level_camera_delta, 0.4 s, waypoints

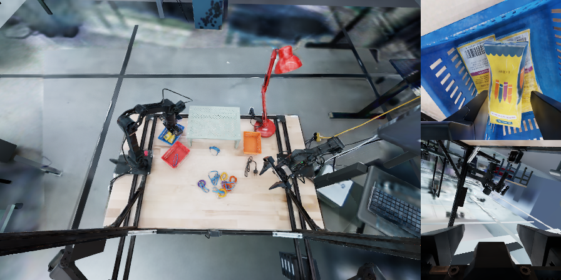R 278 845 176, -82 2 -58, 55 32 -77, 79. L -256 992 530, -14 98 -12, 68 1 -74, 35. Camera 1043, 0 90 43, 100 0 0

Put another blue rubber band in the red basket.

R500500500500500500500 L490450430500511497478
